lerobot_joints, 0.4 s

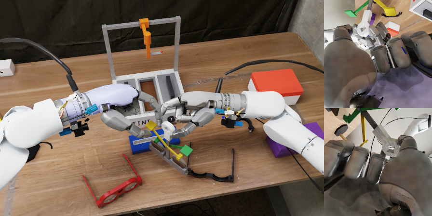R joints -32 -40 -37 -81 31 36 51, 429 -9 265, -57 76 -32, -80 -60 0, 33, tips -63 -140 230, -62 -185 232, -30 -142 132, -9 -144 128, 10 -152 121. L joints 35 59 25 -109 -11 -23 -35, 430 34 297, -36 -54 -76, 80 -59 5, 37, tips -57 150 216, -57 199 218, -25 158 120, -4 160 116, 15 165 107. Camera 37 98 885, 59 -13 -79, -22 -98 0
{"right_j1.pos": -32.1, "right_j2.pos": -39.6, "right_j3.pos": -36.7, "right_j4.pos": -81.3, "right_j5.pos": 30.6, "right_j6.pos": 36.2, "right_j7.pos": 50.6, "right_grip.pos": 34, "right_thumb_x.pos": -63.1, "right_thumb_y.pos": -140.0, "right_thumb_z.pos": 230.5, "right_index_x.pos": -61.8, "right_index_y.pos": -184.8, "right_index_z.pos": 232.1, "right_middle_x.pos": -30.1, "right_middle_y.pos": -142.0, "right_middle_z.pos": 132.0, "right_ring_x.pos": -9.3, "right_ring_y.pos": -144.5, "right_ring_z.pos": 128.3, "right_little_x.pos": 9.8, "right_little_y.pos": -151.6, "right_little_z.pos": 120.6, "left_j1.pos": 34.8, "left_j2.pos": 58.9, "left_j3.pos": 25.3, "left_j4.pos": -109.3, "left_j5.pos": -11.4, "left_j6.pos": -23.1, "left_j7.pos": -35.3, "left_grip.pos": 38, "left_thumb_x.pos": -56.5, "left_thumb_y.pos": 150.1, "left_thumb_z.pos": 216.0, "left_index_x.pos": -57.5, "left_index_y.pos": 199.1, "left_index_z.pos": 218.0, "left_middle_x.pos": -24.5, "left_middle_y.pos": 157.7, "left_middle_z.pos": 119.7, "left_ring_x.pos": -3.6, "left_ring_y.pos": 159.7, "left_ring_z.pos": 116.0, "left_little_x.pos": 15.4, "left_little_y.pos": 165.5, "left_little_z.pos": 107.4}

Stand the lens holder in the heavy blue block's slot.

{"right_j1.pos": -33.2, "right_j2.pos": -39.6, "right_j3.pos": -37.3, "right_j4.pos": -83.1, "right_j5.pos": 29.9, "right_j6.pos": 36.2, "right_j7.pos": 50.2, "right_grip.pos": 0, "right_thumb_x.pos": -63.1, "right_thumb_y.pos": -139.8, "right_thumb_z.pos": 230.5, "right_index_x.pos": -61.6, "right_index_y.pos": -184.4, "right_index_z.pos": 232.1, "right_middle_x.pos": -30.1, "right_middle_y.pos": -142.0, "right_middle_z.pos": 132.0, "right_ring_x.pos": -9.3, "right_ring_y.pos": -144.5, "right_ring_z.pos": 128.3, "right_little_x.pos": 9.8, "right_little_y.pos": -151.6, "right_little_z.pos": 120.6, "left_j1.pos": 24.0, "left_j2.pos": 54.5, "left_j3.pos": 31.1, "left_j4.pos": -108.9, "left_j5.pos": -6.1, "left_j6.pos": -25.4, "left_j7.pos": -43.5, "left_grip.pos": 31, "left_thumb_x.pos": -55.1, "left_thumb_y.pos": 153.0, "left_thumb_z.pos": 215.2, "left_index_x.pos": -56.0, "left_index_y.pos": 195.6, "left_index_z.pos": 217.4, "left_middle_x.pos": -24.5, "left_middle_y.pos": 157.7, "left_middle_z.pos": 119.7, "left_ring_x.pos": -3.6, "left_ring_y.pos": 159.7, "left_ring_z.pos": 116.0, "left_little_x.pos": 15.4, "left_little_y.pos": 165.5, "left_little_z.pos": 107.4}
